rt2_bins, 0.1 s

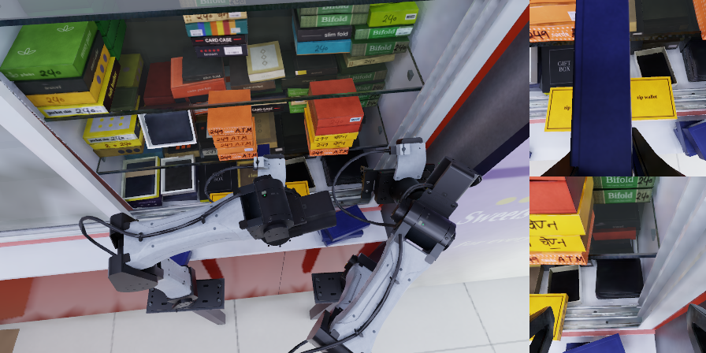R 193 -271 314, 85 2 -53, 3 -100 2, 98. L 158 -4 294, 71 3 -70, 2 -100 -2, 26. Camera -147 15 896, 50 -2 -87, -5 -100 -1

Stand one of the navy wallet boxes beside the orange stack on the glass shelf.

0 128 128 128 128 128 128 0 128 128 128 128 128 128 213
